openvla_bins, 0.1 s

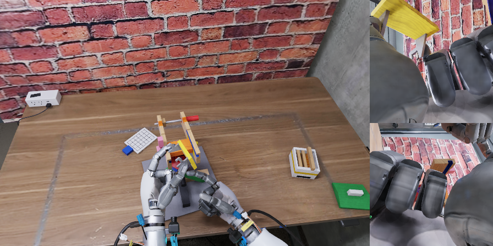R 25 186 715, -88 -22 -41, 32 36 -88, 90, tips -72 -115 230, -70 -221 230, -26 -147 133, -5 -150 127, 11 -158 120. L -11 89 637, 79 -62 -1, -38 -50 78, 61, tips -81 133 218, -81 207 218, -34 149 119, -14 153 120, 4 157 115. Camera 873, 0 -65 -76

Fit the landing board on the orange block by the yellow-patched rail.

128 128 128 128 128 128 251 128 128 128 128 128 128 128 128 128 128 128 128 128 128 128 126 139 136 123 133 125 51 128 128 128 128 128 128 128 128 128 128 128 128 128 128 128
